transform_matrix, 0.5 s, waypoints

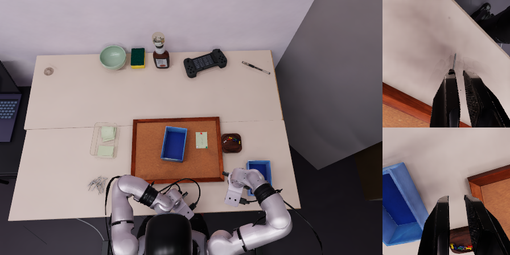R 218 -223 101, 0 -1 -100, 30 95 -1, 16. L 161 9 30, -1 2 -100, -66 75 2, 8. Camera 67 -46 1130, 35 -2 -94, -3 -100 1
right matrix: -0.954 0.301 0.001 0.218 0.301 0.954 -0.009 -0.223 -0.004 -0.009 -1.000 0.101; gripper: 0.016
left matrix: -0.752 -0.659 -0.007 0.161 -0.659 0.752 0.015 0.009 -0.005 0.016 -1.000 0.030; gripper: 0.008

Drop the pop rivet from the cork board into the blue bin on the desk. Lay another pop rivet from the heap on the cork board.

right matrix: -1.000 0.013 -0.003 0.207 0.013 1.000 -0.003 -0.148 0.003 -0.003 -1.000 0.089
left matrix: -0.271 -0.962 -0.016 0.180 -0.963 0.271 0.007 0.118 -0.002 0.017 -1.000 0.055; gripper: 0.007
